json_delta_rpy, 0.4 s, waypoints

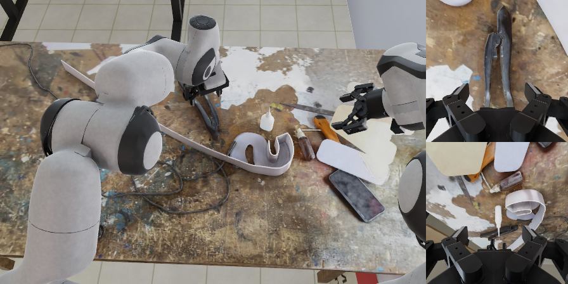R 547 -313 207, 28 58 -77, -94 34 -9, 85. L 680 73 75, 0 1 -100, -44 90 1, 85. Camera -49 10 1079, 49 3 -87, 4 -100 -1

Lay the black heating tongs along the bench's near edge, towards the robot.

{"right": {"position": {"x": 0.0, "y": -0.1, "z": 0.0}, "rotation": {"roll": -0.1, "pitch": -0.1, "yaw": 0.2}}, "left": {"position": {"x": 0.3, "y": 2.1, "z": -43.3}, "rotation": {"roll": -0.1, "pitch": -0.3, "yaw": -0.1}, "grip": 0.90}}
